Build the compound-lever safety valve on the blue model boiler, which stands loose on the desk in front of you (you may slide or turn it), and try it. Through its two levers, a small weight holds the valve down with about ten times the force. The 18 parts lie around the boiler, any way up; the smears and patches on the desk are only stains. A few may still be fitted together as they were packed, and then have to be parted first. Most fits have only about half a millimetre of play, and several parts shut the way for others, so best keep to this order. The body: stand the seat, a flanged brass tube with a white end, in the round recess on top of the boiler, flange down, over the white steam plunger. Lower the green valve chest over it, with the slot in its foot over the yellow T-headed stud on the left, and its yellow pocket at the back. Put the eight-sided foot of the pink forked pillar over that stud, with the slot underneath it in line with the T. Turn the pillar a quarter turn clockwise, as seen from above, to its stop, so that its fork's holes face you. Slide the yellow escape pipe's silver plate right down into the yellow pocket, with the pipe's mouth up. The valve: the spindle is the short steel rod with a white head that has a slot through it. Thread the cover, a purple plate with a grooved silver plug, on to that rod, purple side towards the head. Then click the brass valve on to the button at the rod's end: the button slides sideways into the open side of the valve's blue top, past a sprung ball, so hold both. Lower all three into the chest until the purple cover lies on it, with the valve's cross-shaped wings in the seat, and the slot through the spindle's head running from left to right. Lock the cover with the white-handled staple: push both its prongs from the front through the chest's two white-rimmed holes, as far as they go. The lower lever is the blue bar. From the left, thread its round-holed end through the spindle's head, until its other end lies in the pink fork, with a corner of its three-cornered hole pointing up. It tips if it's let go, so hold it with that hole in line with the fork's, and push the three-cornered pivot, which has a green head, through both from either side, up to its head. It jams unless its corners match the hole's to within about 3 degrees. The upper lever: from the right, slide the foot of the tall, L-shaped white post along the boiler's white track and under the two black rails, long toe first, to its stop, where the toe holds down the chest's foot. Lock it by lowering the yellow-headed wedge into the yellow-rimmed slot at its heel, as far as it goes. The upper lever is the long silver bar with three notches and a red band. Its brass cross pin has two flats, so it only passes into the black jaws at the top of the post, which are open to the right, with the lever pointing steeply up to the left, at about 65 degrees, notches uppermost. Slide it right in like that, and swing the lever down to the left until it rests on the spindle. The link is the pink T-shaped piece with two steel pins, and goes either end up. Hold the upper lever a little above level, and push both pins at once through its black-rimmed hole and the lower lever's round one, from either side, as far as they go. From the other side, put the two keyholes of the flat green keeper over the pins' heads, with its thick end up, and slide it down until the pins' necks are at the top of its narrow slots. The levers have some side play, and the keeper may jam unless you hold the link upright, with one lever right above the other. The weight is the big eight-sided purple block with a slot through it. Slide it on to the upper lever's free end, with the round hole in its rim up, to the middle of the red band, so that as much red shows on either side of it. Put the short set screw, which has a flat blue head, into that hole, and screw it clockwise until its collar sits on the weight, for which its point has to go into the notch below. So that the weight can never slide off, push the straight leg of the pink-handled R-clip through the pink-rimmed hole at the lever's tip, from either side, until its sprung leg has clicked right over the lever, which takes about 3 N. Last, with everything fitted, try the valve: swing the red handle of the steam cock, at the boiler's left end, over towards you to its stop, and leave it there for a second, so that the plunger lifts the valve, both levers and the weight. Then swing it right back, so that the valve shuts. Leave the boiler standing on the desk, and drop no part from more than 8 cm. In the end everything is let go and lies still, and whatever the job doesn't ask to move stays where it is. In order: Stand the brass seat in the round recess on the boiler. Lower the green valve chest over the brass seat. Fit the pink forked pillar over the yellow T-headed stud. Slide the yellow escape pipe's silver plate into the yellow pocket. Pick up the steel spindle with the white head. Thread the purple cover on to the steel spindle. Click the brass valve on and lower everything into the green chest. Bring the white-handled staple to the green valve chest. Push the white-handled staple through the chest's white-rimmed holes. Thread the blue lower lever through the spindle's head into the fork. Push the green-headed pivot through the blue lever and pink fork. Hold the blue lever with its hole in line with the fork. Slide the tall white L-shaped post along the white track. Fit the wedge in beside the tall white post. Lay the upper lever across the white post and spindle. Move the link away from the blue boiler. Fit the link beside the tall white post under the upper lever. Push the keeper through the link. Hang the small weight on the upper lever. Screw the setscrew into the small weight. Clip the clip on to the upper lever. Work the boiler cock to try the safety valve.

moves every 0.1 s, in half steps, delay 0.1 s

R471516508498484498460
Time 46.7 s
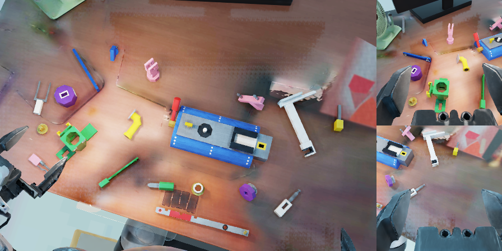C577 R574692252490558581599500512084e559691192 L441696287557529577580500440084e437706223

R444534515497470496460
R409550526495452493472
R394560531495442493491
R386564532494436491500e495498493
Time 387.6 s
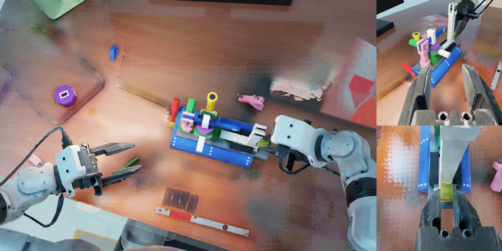C577 R537726292429567519525499597014e566671245 L479702282593516532533494406036e418662250

hold
R500502500500500500521
R500502500500500500521
R500502498500500500516
hold
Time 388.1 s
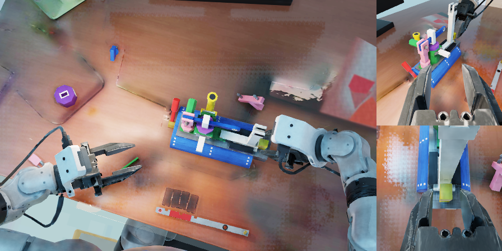C577 R537726292429568520526499597032e566671245 L479702282593516532533494406036e418662250

hold
hold
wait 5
R515484495 L505528483502514508500
R531470492 L512554465503528516500
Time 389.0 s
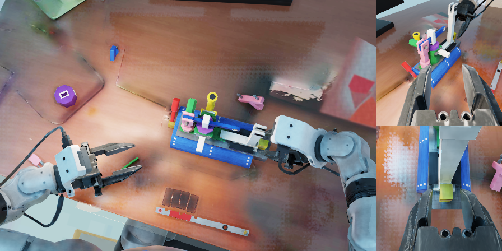C577 R537726292429568520526499596033e567670244 L480702282594516531532494406036e418662251

R530446478506512509500 L516588444503544526500
R516426468512526520500 L516604434504552532500
R494414450516540531500 L515612430505558536500
R470414441517548537500 L513614428505558536500
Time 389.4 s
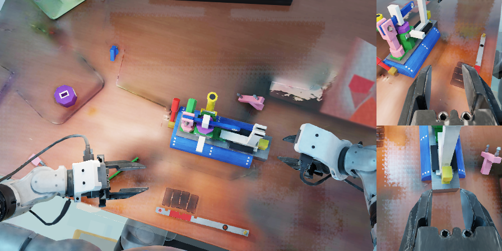C577 R545717287430564531538496593033e572663235 L483716272596528507508498400036e419669254

R463410438520552541500 L510600439504550532500
R468406439522556541500 L508586446503544528500
R465418448521546537500 L500554469504526520500
R471428455519540533500 L497526486502512510500e502514498
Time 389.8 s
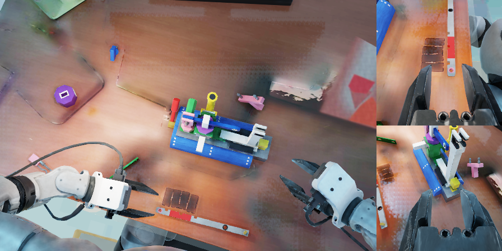C577 R544702276436546561568496574033e575652215 L486732261588544481479500402036e422677257

R477456476512522522500 L497508496e497506493
R486480489505510513500
R491498498 L503498504
R497502496
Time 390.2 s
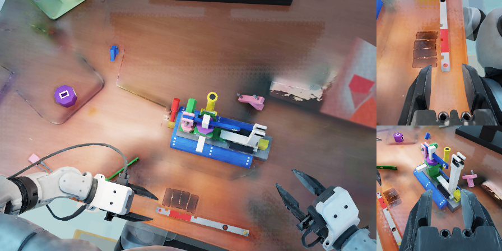C577 R541695272441534573577499564033e573648208 L485734260586546478476499403036e423679257

R497502496
R497502496
R497504496
R500504498
R500504498
R500504498
R499504496
R500502498
R498502498
hold
